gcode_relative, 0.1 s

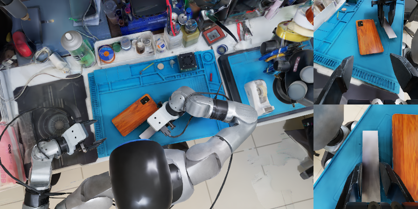R 145 -48 19, -30 56 -77, 88 47 1, 27. L 167 133 83, 23 -83 -52, -96 -27 2, 59. Camera 56 -35 850, 19 -4 -98, -23 -97 -1

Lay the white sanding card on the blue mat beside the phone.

T1 G91 G1 X0.3 Y0.1 Z-1.8 A0.0 B0.0 C0.0 S0.0
T2 G91 G1 X0.0 Y0.0 Z0.0 A0.0 B0.0 C0.0 S60.2
